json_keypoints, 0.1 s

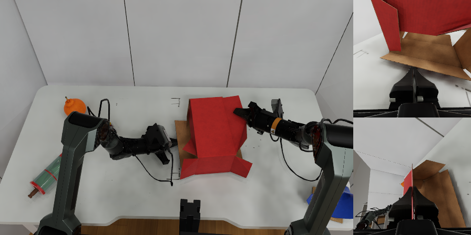R 435 -188 159, 62 74 -27, 4 -37 -93, 3. L 399 28 19, 38 -83 -40, -91 -42 -1, 0. Camera -235 9 980, 62 1 -79, 2 -100 0
{"right": {"points": [360.7, -276.4, 191.9, 434.2, -183.5, 169.7, 435.0, -192.0, 148.5]}, "left": {"points": [352.8, 128.1, 67.6, 389.7, 24.2, 19.4, 407.9, 32.5, 19.5]}}

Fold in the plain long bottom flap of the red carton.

{"right": {"points": [360.6, -276.3, 191.9, 434.2, -184.0, 168.4, 434.9, -191.5, 149.8]}, "left": {"points": [357.3, 116.8, 79.4, 393.7, 13.4, 29.6, 411.9, 21.8, 29.5]}}
